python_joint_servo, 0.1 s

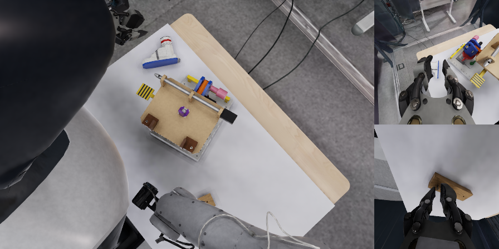R joints -15 -59 -51 -111 -49 9 51, 139 -160 36, 0 0 -100, 97 23 0, 11. L joints 8 -11 42 -118 15 21 25, 374 269 250, 80 -37 -47, -42 -91 0, 22. Camera 142 -192 1115, 17 20 -96, 76 -65 0
right.servo_j([-0.264, -1.033, -0.892, -1.942, -0.859, 0.157, 0.888])
right.gripper.move(0.011)
left.servo_j([0.142, -0.196, 0.731, -2.055, 0.262, 0.367, 0.444])
left.gripper.move(0.022)

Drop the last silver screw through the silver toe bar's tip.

right.servo_j([-0.266, -1.032, -0.892, -1.944, -0.863, 0.160, 0.882])
right.gripper.move(0.000)
left.gripper.move(0.023)
